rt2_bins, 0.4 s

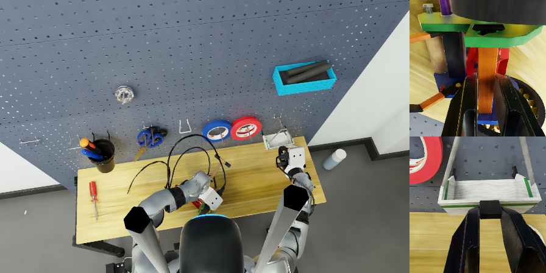R 396 -286 180, 92 13 -37, 14 -99 1, 18. L 273 25 84, 1 7 -100, -74 67 4, 13. Camera 6 17 1128, 43 -3 -90, -4 -100 1

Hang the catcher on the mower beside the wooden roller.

0 93 125 129 128 128 130 237 127 137 128 127 128 79 255
